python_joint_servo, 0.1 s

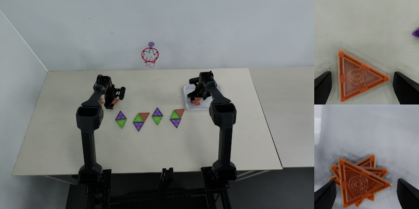R joints -1 137 -109 1 67 -12, 469 -270 28, -1 0 -100, 25 -97 0, 76. L joints -5 133 -104 -1 65 94, 463 270 14, 1 0 -100, -99 11 -1, 76. Camera -126 21 1024, 49 -3 -87, -2 -100 2
right.servo_j([-0.022, 2.396, -1.908, 0.011, 1.165, -0.216])
right.gripper.move(0.076)
left.servo_j([-0.079, 2.317, -1.820, -0.024, 1.130, 1.635])
left.gripper.move(0.076)

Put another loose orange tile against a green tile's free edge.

right.servo_j([-0.024, 2.391, -1.897, 0.019, 1.148, -0.222])
right.gripper.move(0.077)
left.servo_j([-0.082, 2.312, -1.802, -0.024, 1.118, 1.620])
left.gripper.move(0.077)
